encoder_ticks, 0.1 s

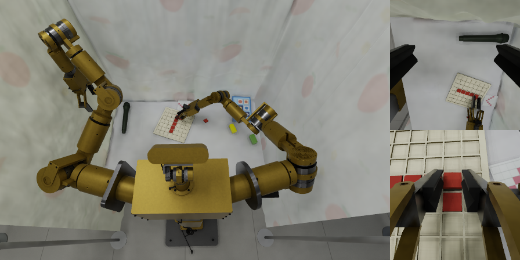R joints -36 86 53 -39 60 58 -43, 544 73 29, 17 62 -77, 94 -34 -8, 24. L joints -35 108 -152 -64 114 134 -40, 404 467 392, 0 3 -100, 100 2 0, 91. Camera -200 -48 1248, 46 0 -89, -1 -100 -1
1635,3031,2650,1605,2725,2703,1559,24,1653,3273,319,1318,3347,3574,1588,91

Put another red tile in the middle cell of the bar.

1631,3028,2647,1594,2724,2699,1563,38,1653,3273,319,1318,3347,3574,1588,91
